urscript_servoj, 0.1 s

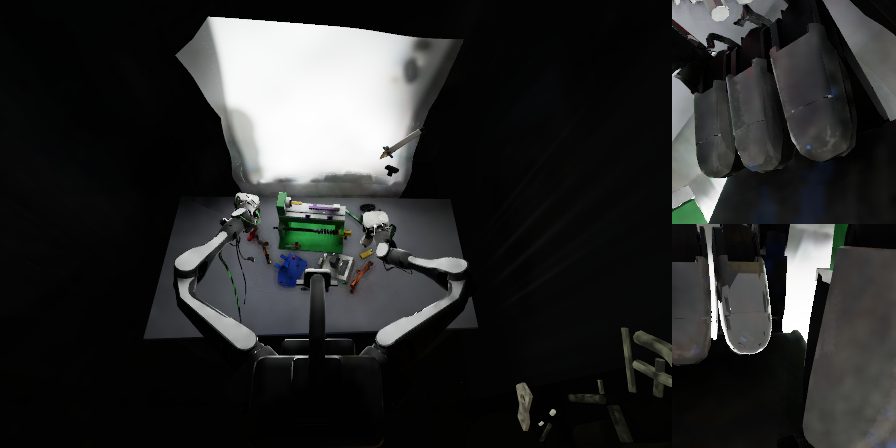R joints -40 -63 66 -115 -38 74, 500 -170 66, 12 64 -76, -99 11 -7, 30, tips 39 103 69, 43 46 74, 26 76 4, 40 74 -8, 53 73 -26. L joints 22 -73 93 55 28 2, 558 281 71, -6 -41 -91, 98 16 -13, 0, tips 37 -85 66, 35 -58 67, 20 -73 12, 33 -72 -2, 47 -71 -16. Camera -172 -18 1301, 51 -3 -86, -1 -100 2
servoj([-0.6940, -1.0988, 1.1458, -2.0129, -0.6617, 1.2832]) # right
rq_move(175) # right
set_thumb([0.039, 0.103, 0.069]) # right
set_index([0.043, 0.046, 0.074]) # right
set_middle([0.026, 0.076, 0.004]) # right
set_ring([0.040, 0.074, -0.008]) # right
set_little([0.053, 0.073, -0.026]) # right
servoj([0.3865, -1.2828, 1.6262, 0.9601, 0.4880, 0.0308]) # left
rq_move(255) # left
set_thumb([0.037, -0.085, 0.066]) # left
set_index([0.035, -0.058, 0.067]) # left
set_middle([0.020, -0.073, 0.012]) # left
set_ring([0.033, -0.072, -0.002]) # left
set_little([0.047, -0.071, -0.016]) # left

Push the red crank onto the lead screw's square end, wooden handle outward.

rq_move(162) # right
set_thumb([0.039, 0.102, 0.069]) # right
set_index([0.043, 0.047, 0.074]) # right
servoj([0.3699, -1.3752, 1.6558, 1.0091, 0.5207, -0.0417]) # left
